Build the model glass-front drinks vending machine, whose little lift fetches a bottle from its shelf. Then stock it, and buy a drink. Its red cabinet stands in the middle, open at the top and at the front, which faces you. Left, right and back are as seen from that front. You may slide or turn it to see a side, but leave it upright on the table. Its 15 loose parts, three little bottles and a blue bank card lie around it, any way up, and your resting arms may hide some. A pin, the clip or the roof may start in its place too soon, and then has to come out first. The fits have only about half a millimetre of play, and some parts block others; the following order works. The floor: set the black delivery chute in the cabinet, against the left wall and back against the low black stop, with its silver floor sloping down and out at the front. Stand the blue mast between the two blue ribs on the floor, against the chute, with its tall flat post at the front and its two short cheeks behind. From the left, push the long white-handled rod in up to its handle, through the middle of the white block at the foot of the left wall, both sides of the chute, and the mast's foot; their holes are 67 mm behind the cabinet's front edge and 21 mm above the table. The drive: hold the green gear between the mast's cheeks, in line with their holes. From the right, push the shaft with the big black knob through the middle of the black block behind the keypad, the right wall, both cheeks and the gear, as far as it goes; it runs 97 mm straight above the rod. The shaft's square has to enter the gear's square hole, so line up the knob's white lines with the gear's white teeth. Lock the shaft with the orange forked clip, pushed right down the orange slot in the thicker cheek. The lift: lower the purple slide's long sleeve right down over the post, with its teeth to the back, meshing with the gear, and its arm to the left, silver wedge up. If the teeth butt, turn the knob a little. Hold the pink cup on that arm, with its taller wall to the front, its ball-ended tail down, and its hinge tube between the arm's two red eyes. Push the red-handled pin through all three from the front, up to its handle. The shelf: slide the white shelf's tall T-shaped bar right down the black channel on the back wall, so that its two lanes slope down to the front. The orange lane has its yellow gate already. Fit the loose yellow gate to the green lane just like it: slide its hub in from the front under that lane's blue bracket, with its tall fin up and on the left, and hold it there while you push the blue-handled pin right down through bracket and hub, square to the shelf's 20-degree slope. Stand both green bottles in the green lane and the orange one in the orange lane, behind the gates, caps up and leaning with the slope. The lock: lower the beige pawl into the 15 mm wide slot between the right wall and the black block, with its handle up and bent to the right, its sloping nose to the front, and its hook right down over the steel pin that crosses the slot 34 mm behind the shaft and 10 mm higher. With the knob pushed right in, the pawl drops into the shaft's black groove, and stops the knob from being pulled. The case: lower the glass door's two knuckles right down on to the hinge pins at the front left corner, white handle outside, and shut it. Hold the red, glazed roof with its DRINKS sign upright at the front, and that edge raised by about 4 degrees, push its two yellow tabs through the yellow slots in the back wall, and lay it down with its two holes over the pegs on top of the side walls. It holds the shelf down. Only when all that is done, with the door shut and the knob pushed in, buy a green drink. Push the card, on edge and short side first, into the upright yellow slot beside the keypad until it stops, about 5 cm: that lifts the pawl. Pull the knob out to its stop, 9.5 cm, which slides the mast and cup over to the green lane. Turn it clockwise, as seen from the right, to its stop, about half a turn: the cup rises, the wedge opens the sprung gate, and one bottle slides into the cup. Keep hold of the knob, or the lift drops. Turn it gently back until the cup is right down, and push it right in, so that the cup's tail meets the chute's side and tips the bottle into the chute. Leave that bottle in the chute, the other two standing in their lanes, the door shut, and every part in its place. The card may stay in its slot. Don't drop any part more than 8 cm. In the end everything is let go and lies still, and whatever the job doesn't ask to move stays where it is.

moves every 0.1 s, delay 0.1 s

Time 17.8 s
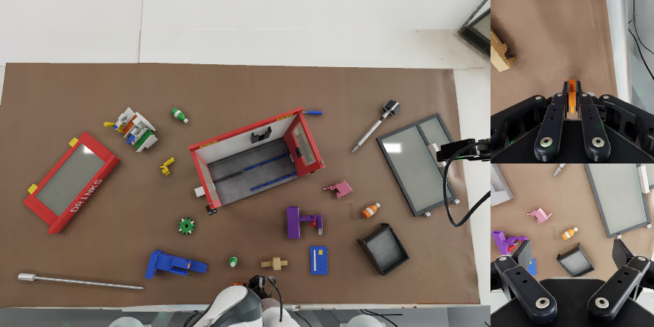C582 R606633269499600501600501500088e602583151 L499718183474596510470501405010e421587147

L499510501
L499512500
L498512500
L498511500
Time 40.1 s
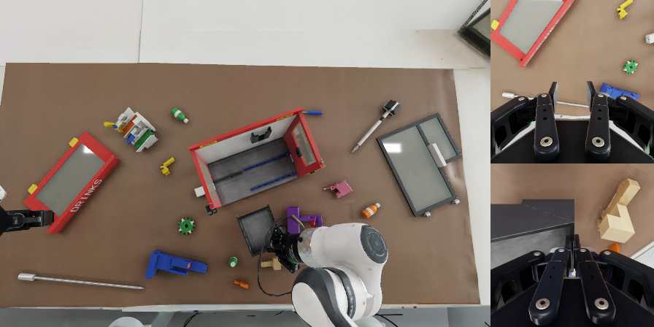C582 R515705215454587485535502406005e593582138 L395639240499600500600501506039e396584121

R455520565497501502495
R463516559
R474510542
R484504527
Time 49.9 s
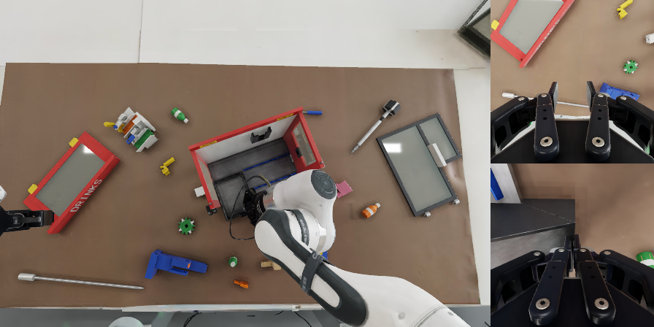C582 R498715238453586480536498407005e583592169 L395639240499600500600501506039e396584121

R500500500500500500518
R500500500500500500518
R501501499500500500507
R504504498
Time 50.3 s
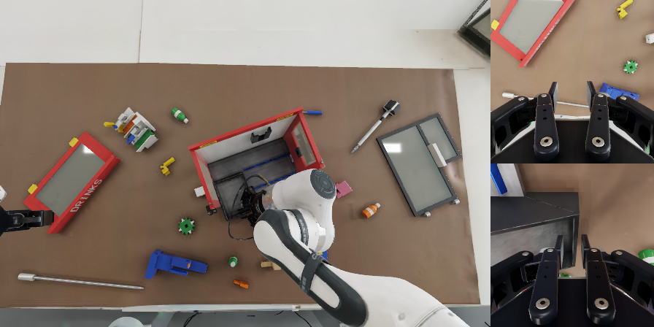C582 R496714238452586481536499407023e583592169 L395639240499600500600501506039e396584121

R505504498
R505504498
R505504498
R505504498
R505504498
R505504498
R504504497
R504504497
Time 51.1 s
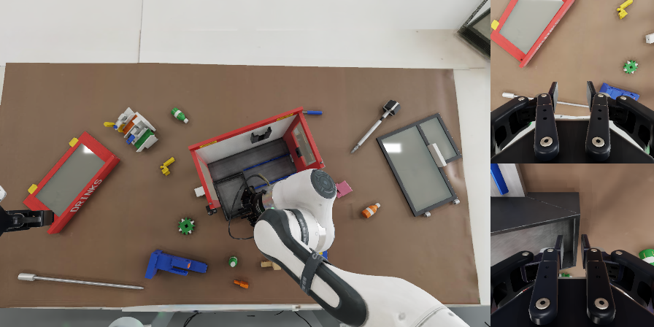C582 R497714239452586481536499407023e583592169 L395639240499600500600501506039e396584121

R507496499
R510488501
R513481503
R515475503
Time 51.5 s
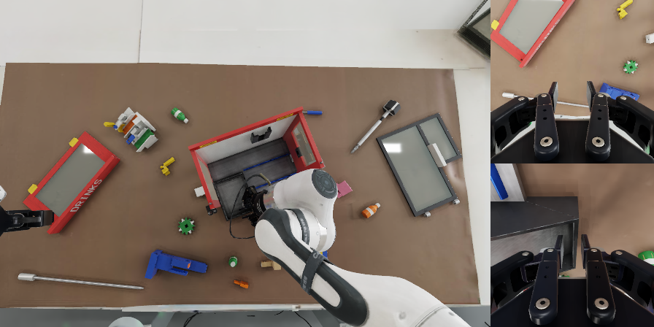C582 R498715239452586481535499406023e583592169 L395639240499600500600501506039e396584121

R517470502
R518469501
R514476500
R511484498
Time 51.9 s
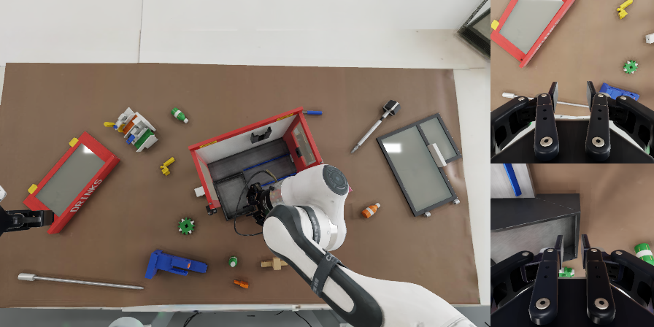C582 R501708241451585481534499406023e585590166 L395639240499600500600501506039e396584121

R508492496
R507496495499498498500
R507498495499498498500
R507497496499498498500
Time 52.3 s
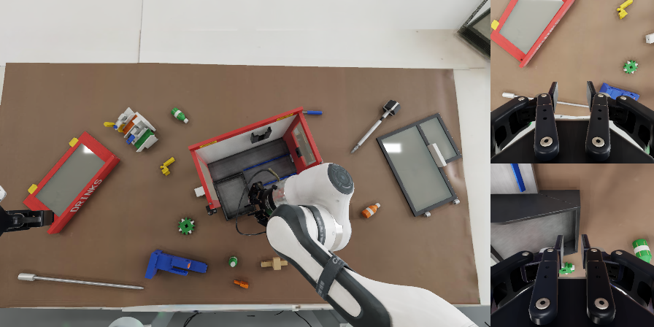C582 R502706241451585481535499406023e586589165 L395639240499600500600501506039e396584121

R507497496499498498500
R507497496499498498500
R507497497
R507497497
R507497497
R507497497
R507497497
R506497498
R504497499
R502497499
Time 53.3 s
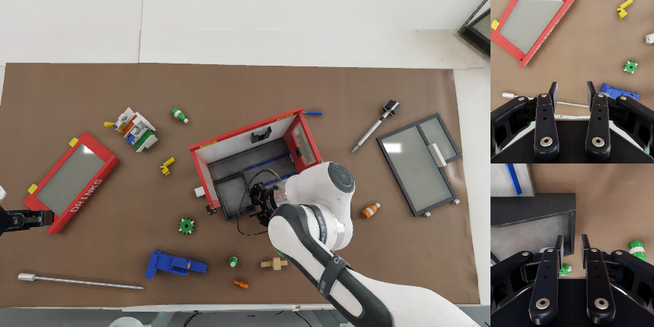C582 R503706240452585480536498407023e586589165 L395639240499600500600501506039e396584121

R500498499
R500498499
hold
hold
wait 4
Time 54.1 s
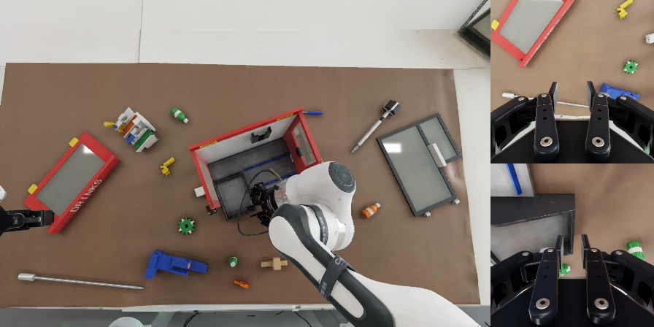C582 R503705240452586480537498407023e586589164 L395639240499600500600501506039e396584121

hold
hold
hold
hold
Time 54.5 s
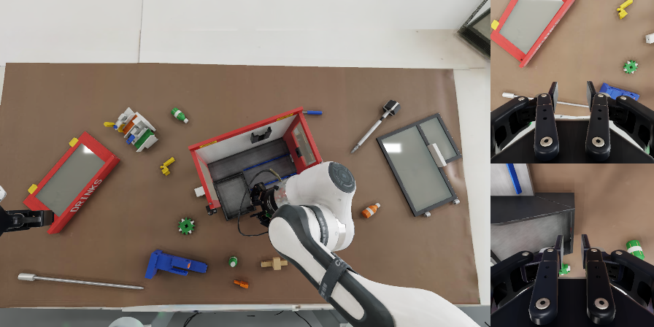C582 R503705240453586480536498407023e586589164 L395639240499600500600501506039e396584121

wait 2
R509491501502497499500 L505509493497501500500
R518481501503493498500 L511519487495503501500
R530466502505488497500 L519533478492505501500
R539454503507484497500 L524542471490506502500
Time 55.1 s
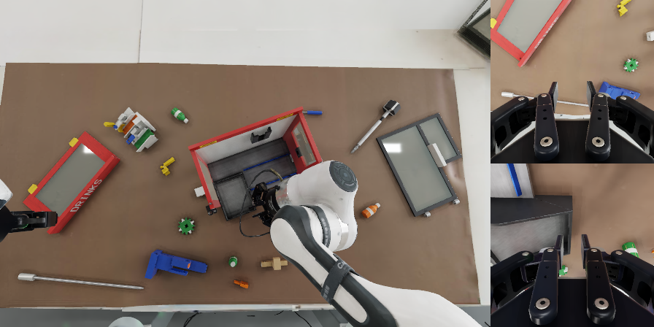C582 R506703240455587479539498408023e587588163 L397642238499600497600501504039e396584121

R549445505509480497506 L529551464488507503500
R555440505510477497506 L532556459487508503500
R558440505510475496508 L534559456487508503500
R558441505510474496500 L534560455487508503500
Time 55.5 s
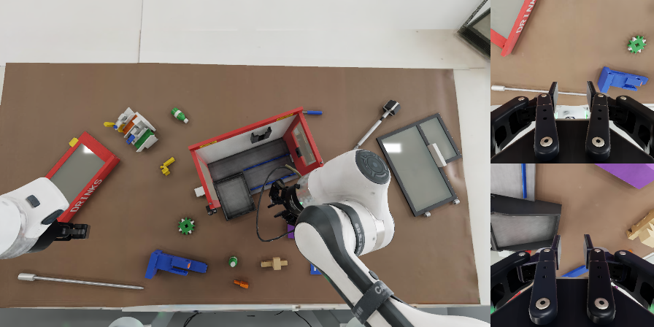C582 R521687241465591478556502417028e592585154 L405657229496599484600503495039e396584121

R558443505511473496500 L535560456487507503500
R558445506511473497500 L536560457487506502500
R560448506511472497500 L537560459487506502500
R561449506510471496500 L537562461486505502500
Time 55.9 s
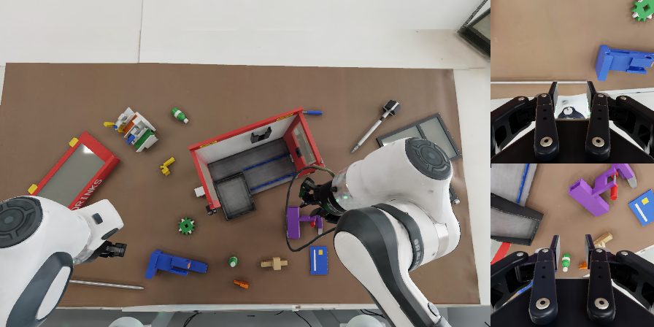C582 R543668243478596481578505437031e596583145 L416677214490595470598505483039e397584122

R563451507511470496506 L535559466487505502500
R563452507511469496506 L533556469487504502500
R564454507511468496508 L529548474488503502500
R565456507511468496500 L526542478489502502500
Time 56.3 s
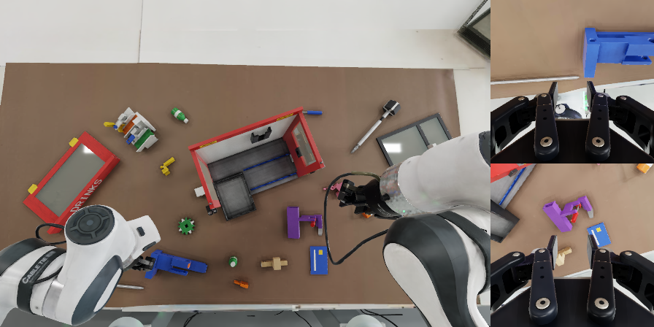C582 R561655245489598486591505460036e598582139 L424692204485591461597505475039e399583126

R563461507510469496500 L519527487493500501500
R559466506510470496500 L514516494496499501500
R551473505508473497500 L509507499498498500500
R543479505507476498500 L507502501499497500500
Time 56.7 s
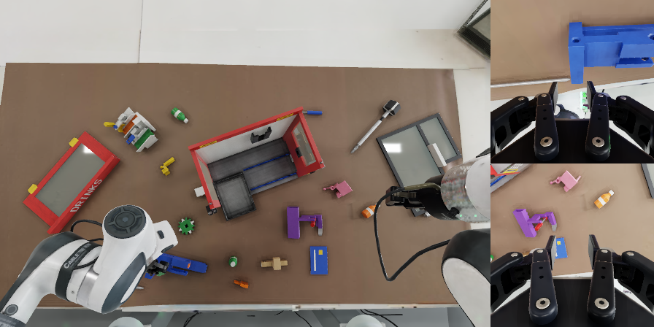C582 R582643246498600495599501487039e600582133 L428700199482588455596505471039e400583132

R526488503505483499500 L507501501499497500500
R512494503503489500500 L507501501499497500500
R501499503501493501500 L507501501499497500500
R498502504501494502500 L507501501499497500500
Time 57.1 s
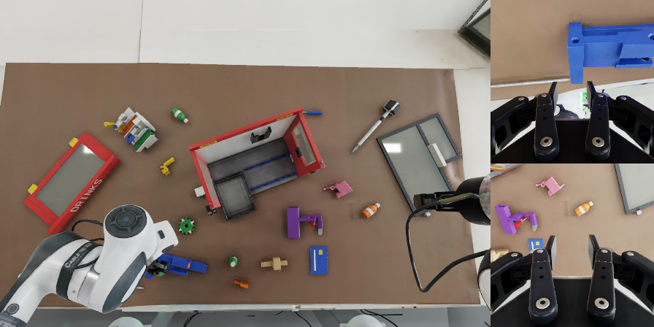C582 R591638246502600499600498501039e602582129 L428700199482587455596505471039e401583132

R497503504501495502500 L507501501499497500500
R497503504501495502500 L506501501
R497503504501496502500 L505501502
R497503504501496502500 L503501503
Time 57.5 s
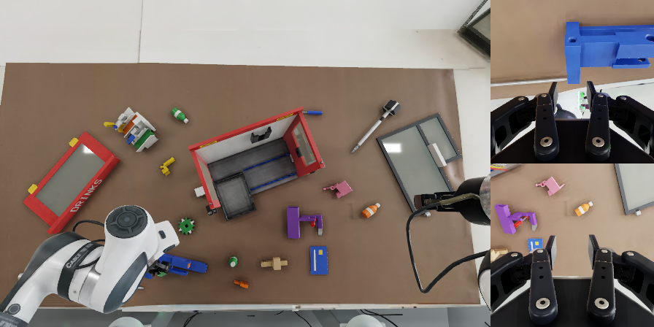C582 R591638246502600499600498501039e602582129 L429700199483587455596505473039e401583132

R497503504501496502500 L502500504
R497503504501496502500 L502500504
R497503504501496502500 L502500504
R497503504501496502500 L501500504
